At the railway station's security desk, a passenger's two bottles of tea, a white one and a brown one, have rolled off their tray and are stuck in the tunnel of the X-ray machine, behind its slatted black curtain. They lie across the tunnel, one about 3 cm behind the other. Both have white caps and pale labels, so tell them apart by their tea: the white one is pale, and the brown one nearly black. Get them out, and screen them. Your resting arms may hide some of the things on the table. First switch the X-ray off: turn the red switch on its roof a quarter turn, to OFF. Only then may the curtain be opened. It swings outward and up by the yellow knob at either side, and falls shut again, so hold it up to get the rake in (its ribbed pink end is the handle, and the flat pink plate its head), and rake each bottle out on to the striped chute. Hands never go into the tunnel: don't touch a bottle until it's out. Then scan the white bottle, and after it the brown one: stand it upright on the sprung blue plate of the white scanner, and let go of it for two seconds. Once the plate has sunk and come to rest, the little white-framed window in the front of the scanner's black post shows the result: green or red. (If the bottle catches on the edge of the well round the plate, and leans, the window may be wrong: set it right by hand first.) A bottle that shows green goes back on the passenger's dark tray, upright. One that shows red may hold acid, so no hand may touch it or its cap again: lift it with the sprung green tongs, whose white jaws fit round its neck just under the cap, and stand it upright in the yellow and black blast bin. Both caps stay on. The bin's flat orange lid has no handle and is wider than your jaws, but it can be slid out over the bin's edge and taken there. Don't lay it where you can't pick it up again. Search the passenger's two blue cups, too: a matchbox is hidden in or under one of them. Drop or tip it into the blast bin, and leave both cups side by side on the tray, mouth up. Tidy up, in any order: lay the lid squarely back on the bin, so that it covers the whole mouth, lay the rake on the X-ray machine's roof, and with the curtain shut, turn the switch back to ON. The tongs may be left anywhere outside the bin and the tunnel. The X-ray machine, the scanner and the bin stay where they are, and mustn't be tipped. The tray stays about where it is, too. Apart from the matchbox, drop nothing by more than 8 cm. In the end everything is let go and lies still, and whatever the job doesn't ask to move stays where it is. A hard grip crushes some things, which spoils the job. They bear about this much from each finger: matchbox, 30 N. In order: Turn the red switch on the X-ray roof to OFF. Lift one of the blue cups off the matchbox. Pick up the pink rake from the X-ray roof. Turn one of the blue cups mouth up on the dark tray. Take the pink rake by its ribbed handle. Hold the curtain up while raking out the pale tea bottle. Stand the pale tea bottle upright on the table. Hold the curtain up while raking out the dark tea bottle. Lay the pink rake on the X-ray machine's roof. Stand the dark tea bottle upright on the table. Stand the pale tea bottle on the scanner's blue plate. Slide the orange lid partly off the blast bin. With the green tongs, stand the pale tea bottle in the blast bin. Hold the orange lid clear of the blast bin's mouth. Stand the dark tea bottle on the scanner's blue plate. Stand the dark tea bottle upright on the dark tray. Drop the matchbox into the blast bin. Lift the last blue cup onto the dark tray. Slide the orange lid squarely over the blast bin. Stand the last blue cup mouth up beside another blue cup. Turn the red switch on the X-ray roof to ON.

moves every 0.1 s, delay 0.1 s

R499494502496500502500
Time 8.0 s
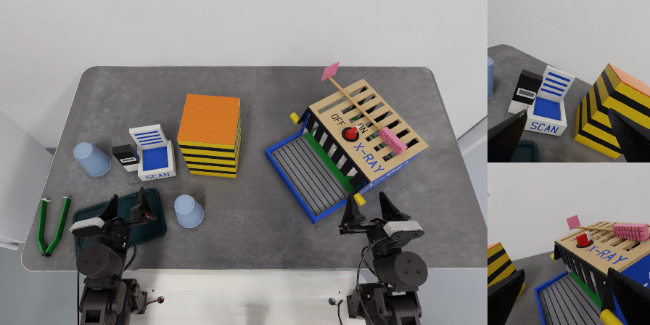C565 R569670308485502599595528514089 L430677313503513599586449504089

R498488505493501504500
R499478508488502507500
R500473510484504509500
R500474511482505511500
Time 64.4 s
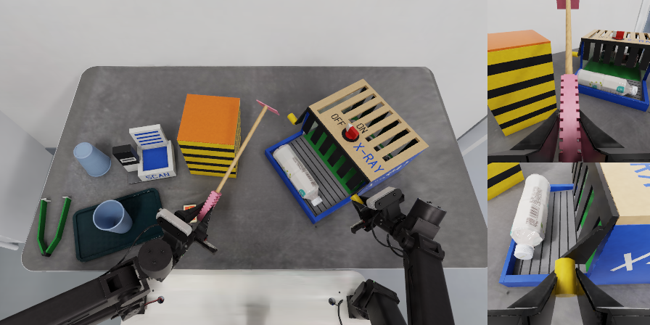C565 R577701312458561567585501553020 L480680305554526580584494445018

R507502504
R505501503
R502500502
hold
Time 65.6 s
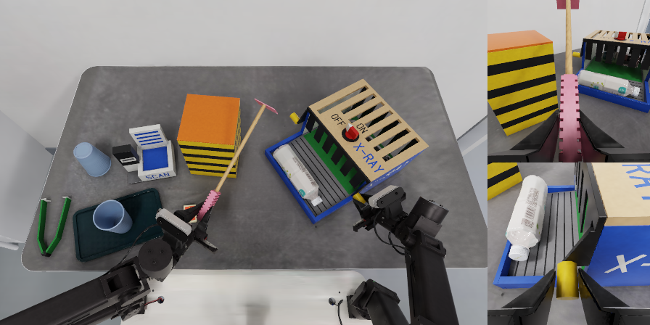C565 R578700314457559568585500553034 L480680305554525581584494446018

R503506496497501499500
R502506497
R502504498
R502503498
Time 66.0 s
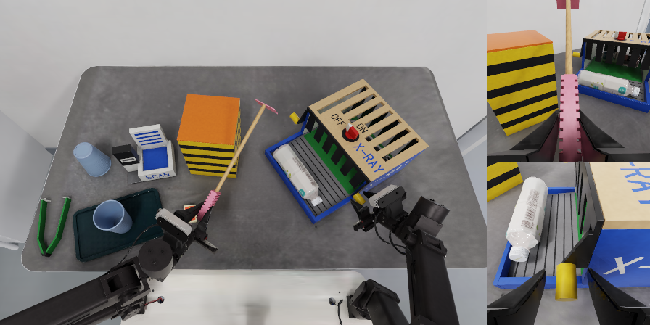C565 R579700313457560568585500553046 L480680305554525581584494446018

R501502499
hold
hold
hold
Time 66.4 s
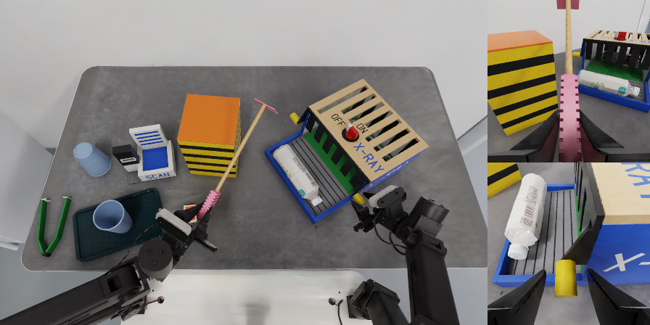C565 R579701313458561567585500553046 L480680305554525581584494446018

hold
R501496498497503503500
R503493495493506507500
R502494496494505506500
R500498497497502504500
hold
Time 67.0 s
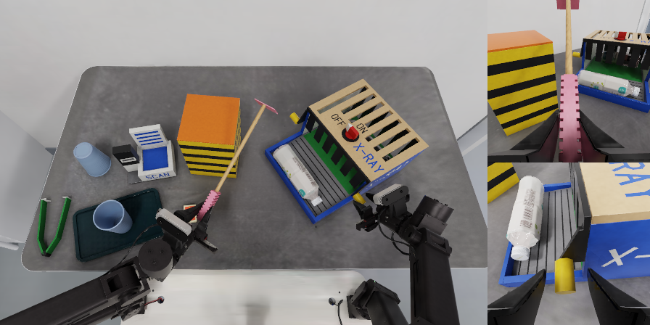C565 R580699312458562566587507549046 L480680305554525581584494446018

hold
R499498500
R498498500
hold
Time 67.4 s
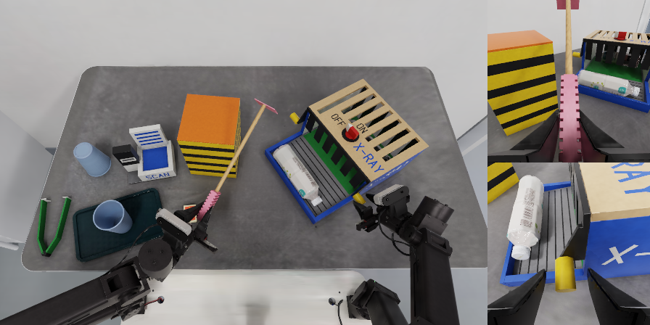C565 R580699312458562566587508548046 L480680305554525581584494446018

hold
hold
hold
R502495497495504505500
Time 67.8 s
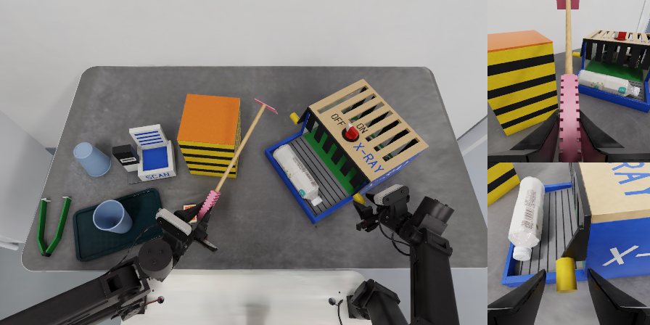C565 R579699312457562566587508549046 L480680305554525581584494446018

R504490494490508510500
R503488492487512512500
R500489491485512513500
R499491492485513513500
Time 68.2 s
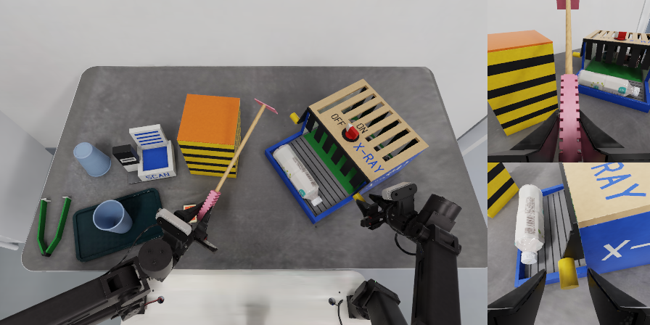C565 R580695311457564564589520541046 L480680305553525581584494446018

R499493493485513512500
R496494494484514512500
R494494495485514511500
R492495496485514511500
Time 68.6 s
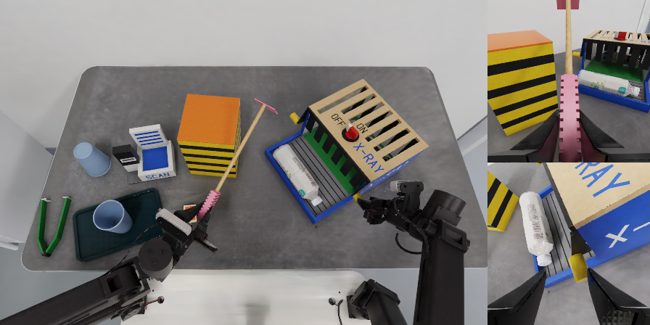C565 R577689309455568558589542519046 L480680305554525581584494446018

R490496497485514511500
R488497499485515511500
R488497499485516510500
R488497500485516509500
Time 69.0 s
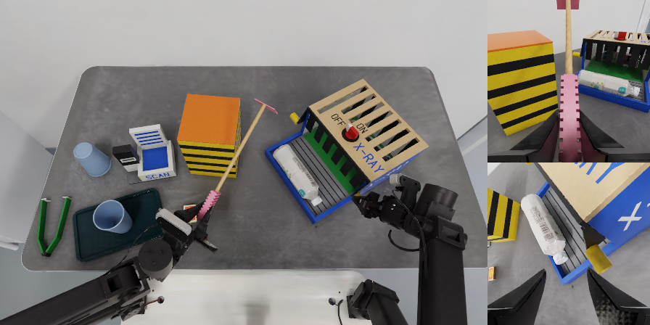C565 R572686308454571553583556497046 L480680305554525581584494446018

R488497500485517508500
R488498501486518508500
R489498502486519507500
R490498504487519506500
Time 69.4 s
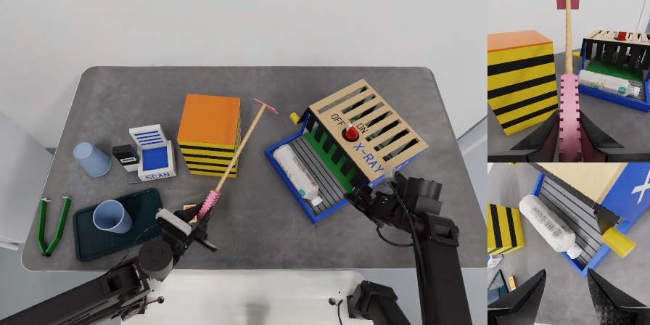C565 R566684309454574548574562475046 L480680305554525581584494446018

R491498505487519506500
R492500505487519506500
R492501506487519506500
R492501507487520505500
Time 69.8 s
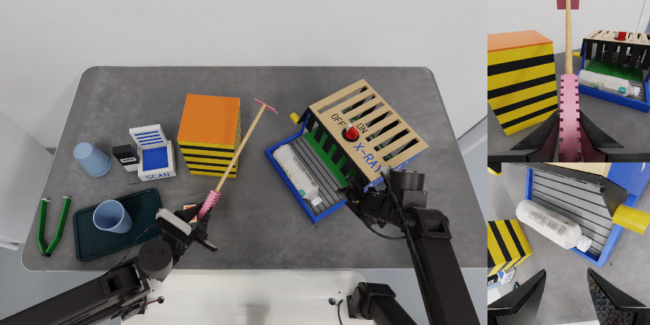C565 R559682311456578544558562448046 L480680305553525581584494446018

R493502508487520505500
R494502509488520505500
R494503509488520505500
R495504510488520504507
